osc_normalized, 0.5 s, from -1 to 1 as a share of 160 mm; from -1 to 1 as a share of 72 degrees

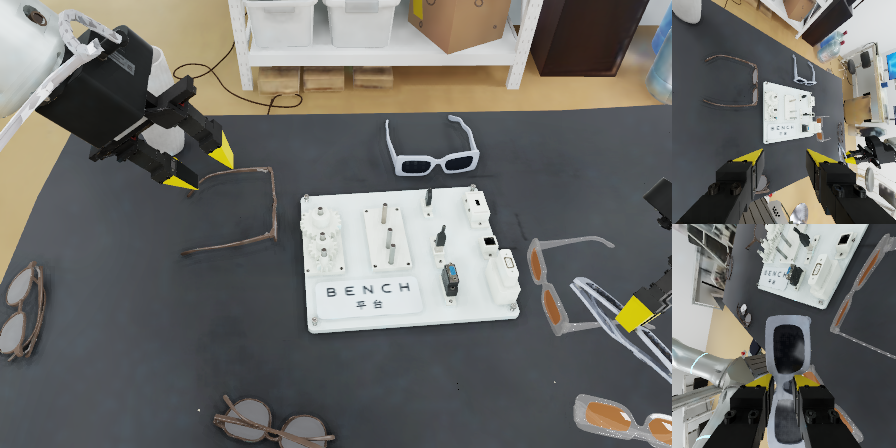R 428 -298 151, -30 59 -75, 41 -63 -66, 19. L 534 165 283, 13 -57 -81, 2 -82 58, 46. Camera 110 35 685, 65 -1 -76, -1 -100 0

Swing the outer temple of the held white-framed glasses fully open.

[0.237, 0.773, 0.213, 0.102, 0.046, -0.185, 1.00, 0.088, -0.441, 0.117, 0.032, 0.058, -0.044, -0.12]
